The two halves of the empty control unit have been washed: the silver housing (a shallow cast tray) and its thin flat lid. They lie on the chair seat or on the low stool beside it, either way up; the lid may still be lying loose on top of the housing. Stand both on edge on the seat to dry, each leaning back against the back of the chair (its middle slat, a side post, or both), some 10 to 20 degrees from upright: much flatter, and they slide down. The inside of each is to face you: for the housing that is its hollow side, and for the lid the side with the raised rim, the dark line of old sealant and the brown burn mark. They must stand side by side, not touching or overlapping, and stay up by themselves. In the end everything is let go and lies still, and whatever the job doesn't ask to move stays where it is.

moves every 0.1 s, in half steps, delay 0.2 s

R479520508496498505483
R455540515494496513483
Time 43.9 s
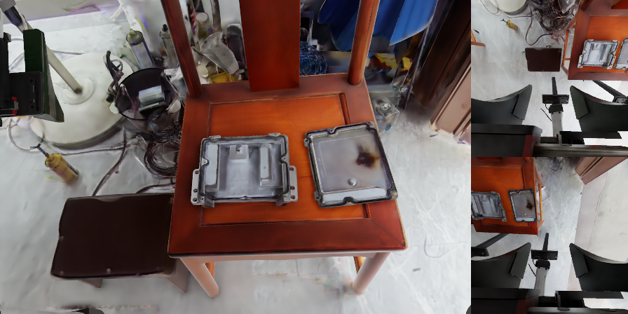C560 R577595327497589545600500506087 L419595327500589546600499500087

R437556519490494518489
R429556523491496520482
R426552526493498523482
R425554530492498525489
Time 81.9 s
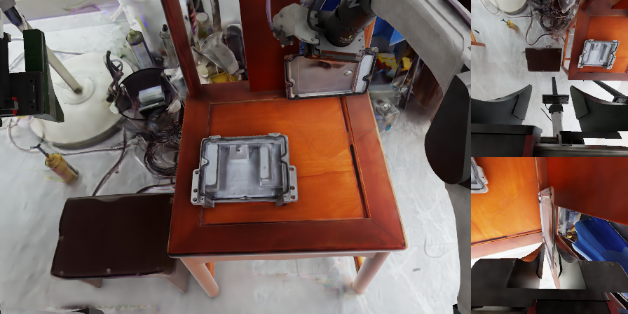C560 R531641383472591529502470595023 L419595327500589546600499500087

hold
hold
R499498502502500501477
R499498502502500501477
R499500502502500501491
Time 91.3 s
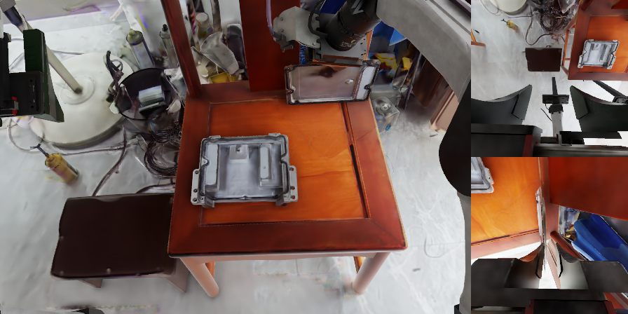C560 R531638382472589535502464593026 L419595327500589546600500500087

R500516546517500499505
R500512544517500499505
R501510540515500501500
R501504540515500501510
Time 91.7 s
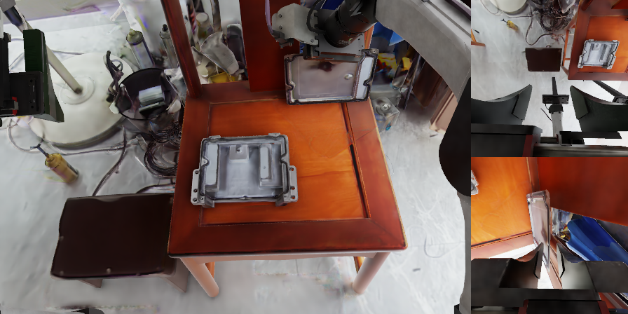C560 R531638385472587541501458591032 L419595327500589546600500500087

R501500540515500501510
R501504536513500500506
R500506532511500499500
R500508527508502501500
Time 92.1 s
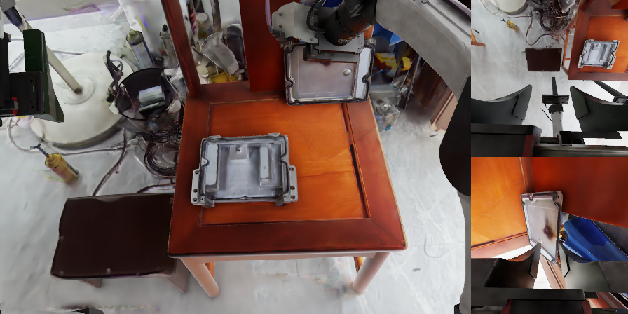C560 R531638388471585544501454589041 L419595327500589546600500500087

R500508525508502501500
R500510525506502500500
R499510523506500500500
R500512519
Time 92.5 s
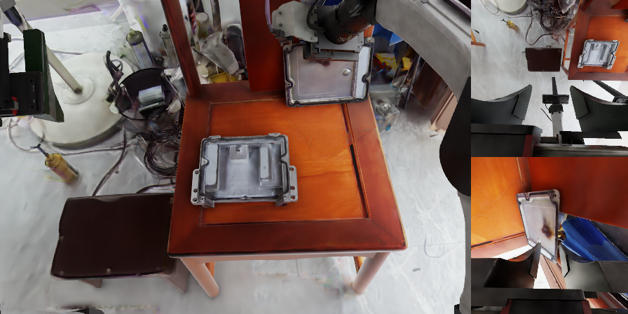C560 R531637389472584546501453588041 L419595327500589546600500500087

R501512515
R501512509
R501508504
hold
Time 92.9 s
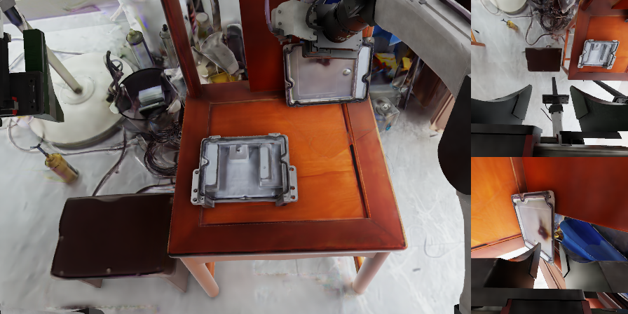C560 R531638391472583548501451587041 L419595327500589546600500500087

hold
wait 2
R506482489 L522518509497514503494
R511466480 L544536519492528506494
R511466480 L542536520492528506500
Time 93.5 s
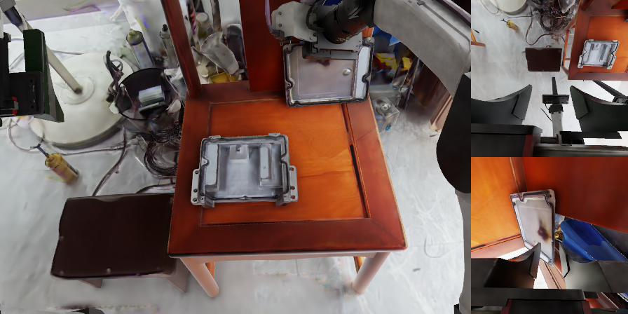C560 R531639391472583547501451587041 L419595327500589545600500500085

R524454466 L546542528493532508493
R533442450 L545548536492536510493
R531440449 L534542530495530509500
R544434443 L543546535493534508493
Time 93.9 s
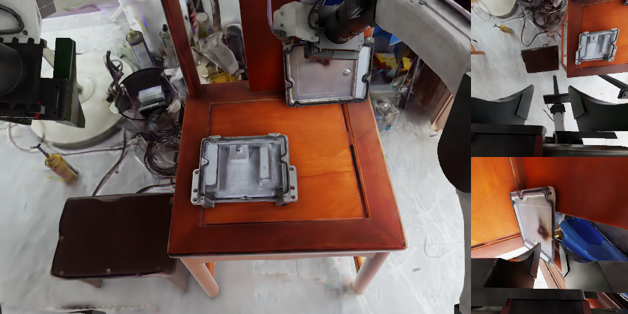C560 R532639391472584547501451587041 L426600328505591541599501485077

R553440435 L545548536494536511494
R543456440 L538542531495530509500
R544452443504498506500 L541546528495532509493
R543450440506496508500 L539544530495532509493
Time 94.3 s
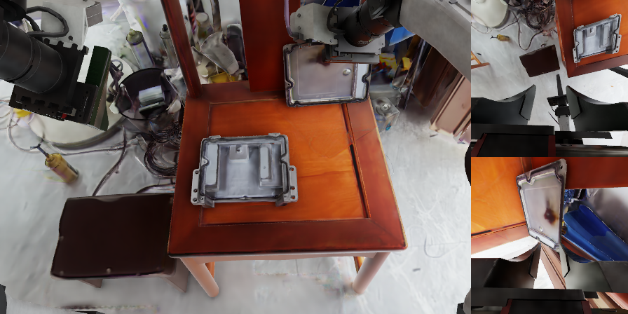C560 R542635383476585546502453588041 L435607333510593535594503465069

R541454438504494508500 L539542530495532509500
R547444440508494509500 L545548529493534508494
R545446439508492507500 L543548529493534508494
R546452431506492508500 L544548527493534508500
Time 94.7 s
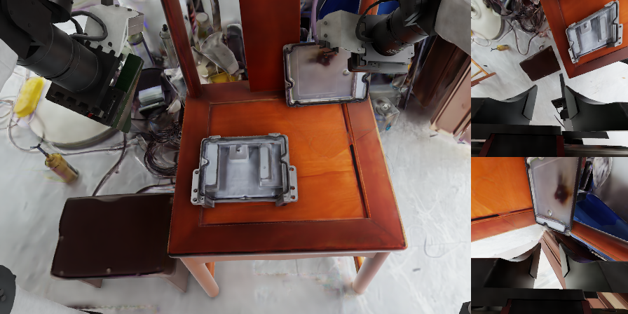C560 R552633376476586546503453588041 L442612336512594531587505451060

R548454431506492508500 L546550528493536508493
R549456428506492508500 L546550528493536508494
R546460424504490508500 L546548528493536508500
R545464420502490507500 L548546528496536507494
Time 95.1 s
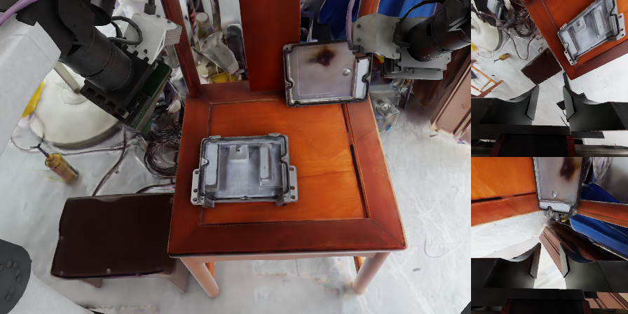C560 R563630368476584548504451587041 L449618339513596525577506437051

R544466418500490506500 L548542528496538507494
R540470416498490508500 L549536531498536506500
R517476434498490508500 L556540535496542505494
R493482451498490508500 L563546538496546505494
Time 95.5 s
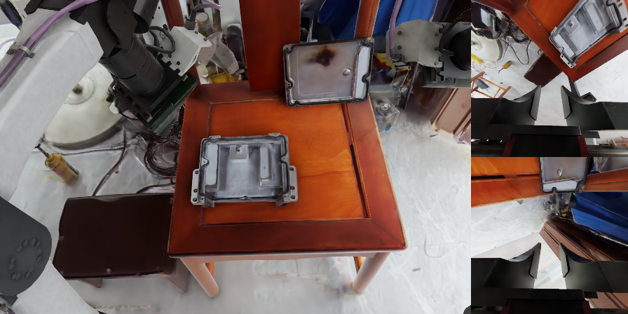C560 R575626360477583550504450586041 L455626342513597518564506424045

R476488465497488510500 L549536529497536503500
R475490469497490510500 L553538526495538503500
R475488469497492510500 L558540528495542503500
R474488470498494508500 L549532524496536501500
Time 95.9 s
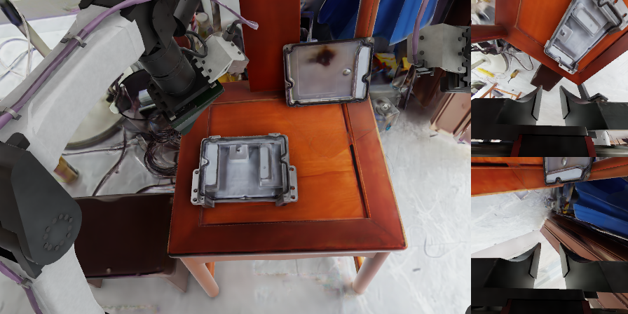C560 R577625357476583550503449586041 L463632347513598513549506413040

R481488475498496506500 L555544518491540503500
R487490483 L559546519491542503500
R490498491 L549536516491534501500
R495504496 L553546505486540504500
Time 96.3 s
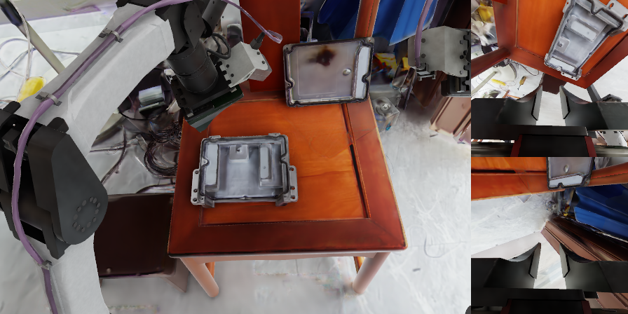C560 R575623354473583549503450586041 L471637353513598512532507406040

R498504499 L552548502484542503500
L544540502485536501500
L540548494482532503500
L532546487482528505500
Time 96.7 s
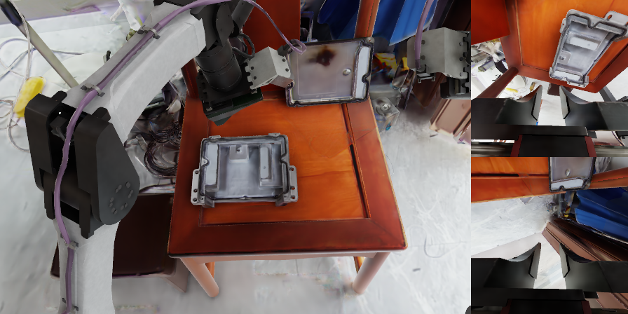C560 R575624353472583548502451587041 L479643358513599509514507401040

L531544489484526503500
L528544484482524503500
L519534481485518501500
L513530481485512501500
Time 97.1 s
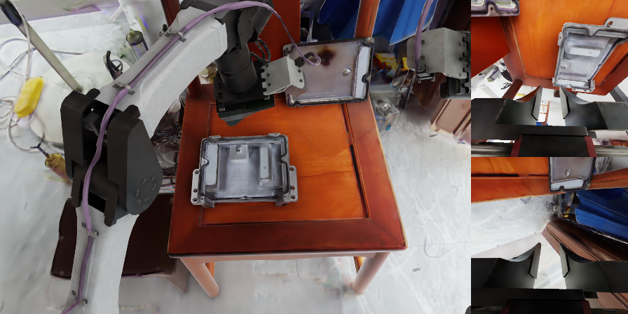C560 R575624353472583548502451587041 L484648360512599506503505400040

L507530477485508499500
L507534477485506499500
L507540477485504499500
L509544478487504500500
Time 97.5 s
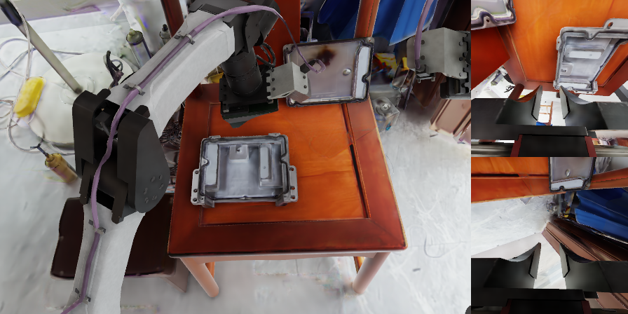C560 R575624353472583548502451587041 L485650360511599505499505400040

L511546480487504500500
L512542483490504499500
L511536485490504499500
L508534484488504498500
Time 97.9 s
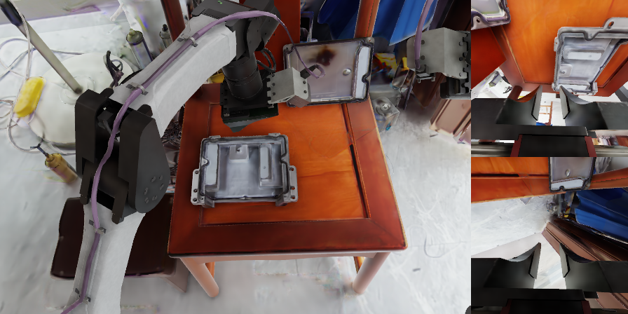C560 R575624353472583548502451587041 L485652359511599503499503400040

L508526484490502499500
L508526484490502499500
L506526481487502500500
L506526481487502500500
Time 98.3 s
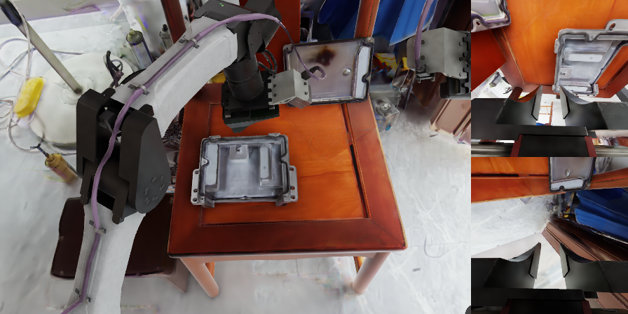C560 R575624353472583548502451587041 L485653360511599504499504400040

L506524483489502501500
L503516484492502499500
L500506487494502500500
L498502493
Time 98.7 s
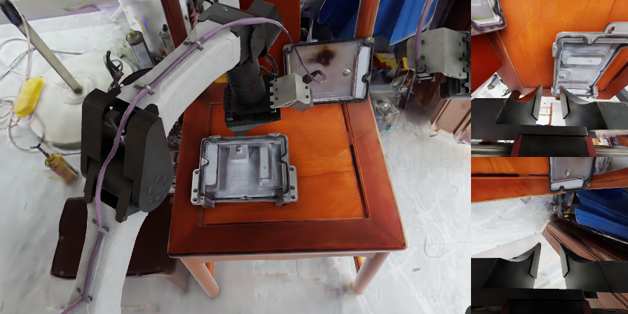C560 R575624353472583548502451587041 L486656358511599500498500400040

L497498497
L497498497
L496498499
hold
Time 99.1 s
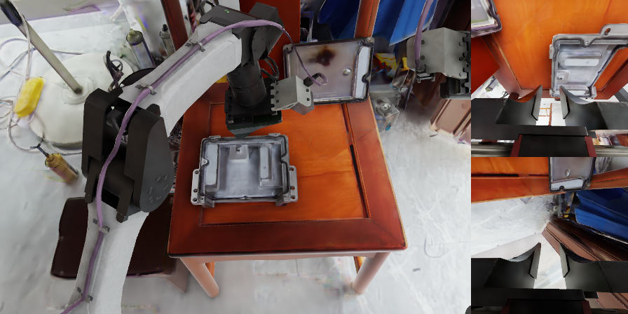C560 R575624353472583548502451587041 L486657358512599499498499400040

hold
hold
L501496504
L501496504
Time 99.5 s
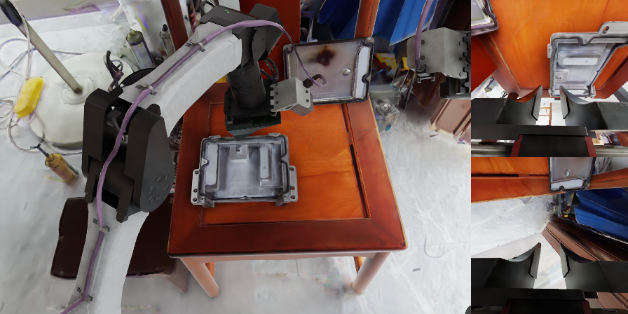C560 R575624353472583548502451587041 L486657357511599498497498400040

L501496504
hold
hold
L505504497
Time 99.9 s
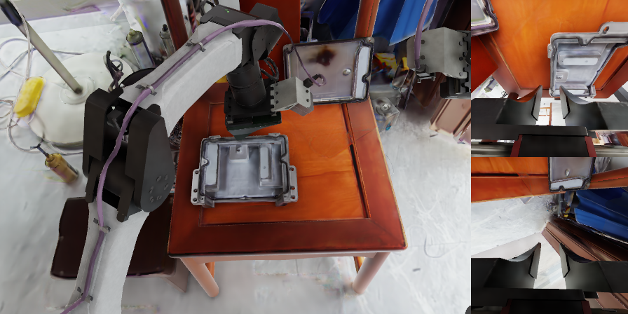C560 R575624354472583548502451587041 L486657357511599498497498400040

L508512494
L510522495
L511534493
L511536497
L512536502
L511530506507498498500
L509524505505498497500
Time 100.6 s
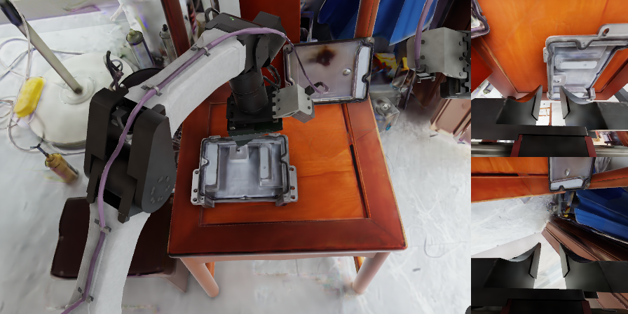C560 R575624354472583548502451587041 L486661356510599496496497400040

L508524502
L510520508505496497500
L509524505505496497500
L508526502
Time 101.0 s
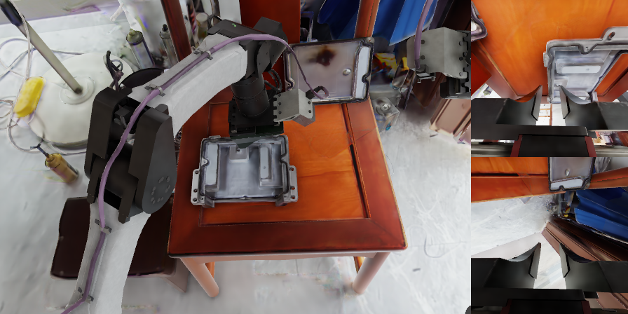C560 R575624354472583548502451587041 L487663356511599497496498400040

L506524500
L508516501
L508512501
L506512500
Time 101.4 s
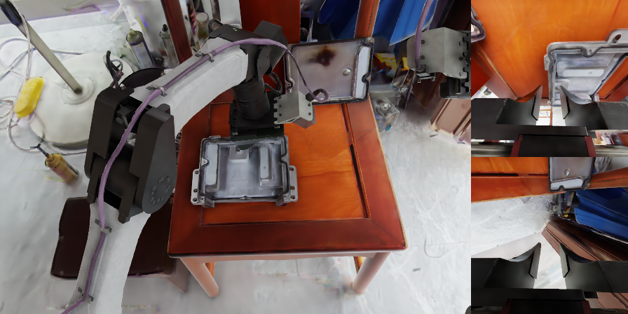C560 R575624354472583548502451587041 L487665356511599498496498400040

L504512499
L504512499
L503508499
L502504501
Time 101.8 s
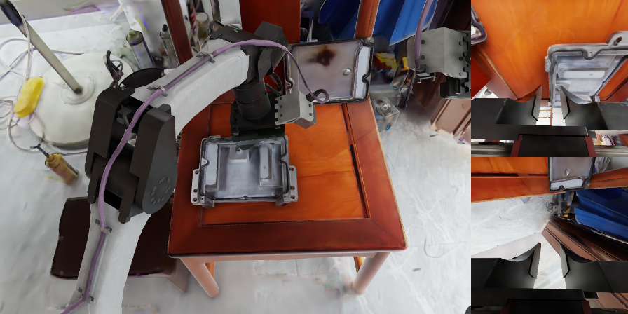C560 R575624354472583548502451587041 L488666356512599498496499400039

L502504501
L503504499500500500461
L501504498500500500461
L501504503502500501480
